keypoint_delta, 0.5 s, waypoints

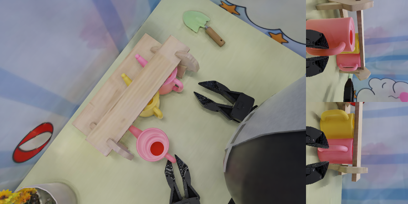R 148 681 165, -87 12 48, 48 -1 88, 29. L 63 694 -54, -25 6 97, 97 -1 25, 14. Camera 764, 0 98 18, 100 0 0

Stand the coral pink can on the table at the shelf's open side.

R500500500498500496502500504 L473503512517499504491498499
